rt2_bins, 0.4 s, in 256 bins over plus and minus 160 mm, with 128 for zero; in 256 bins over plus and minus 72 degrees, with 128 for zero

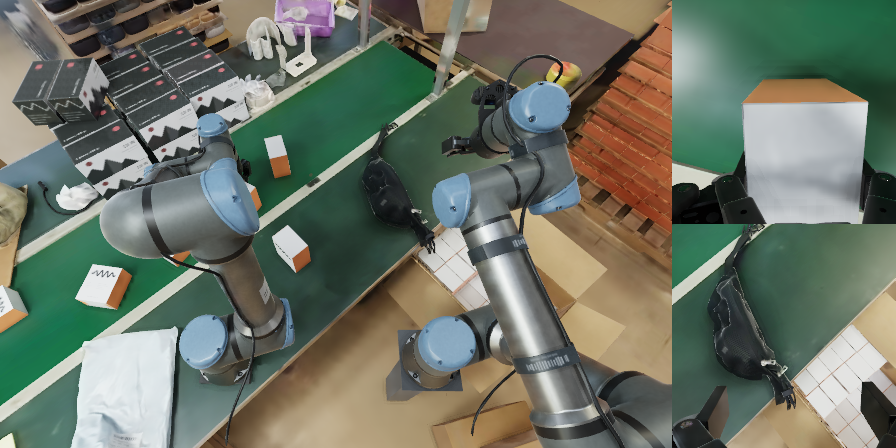R 379 -330 430, 47 2 -88, 2 -100 -1, 88. L 514 302 80, 0 0 -100, 87 -49 0, 63. Camera -190 -45 1094, 50 2 -87, 1 -100 -2

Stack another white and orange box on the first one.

0 128 128 128 128 128 128 0 128 128 160 128 128 128 189
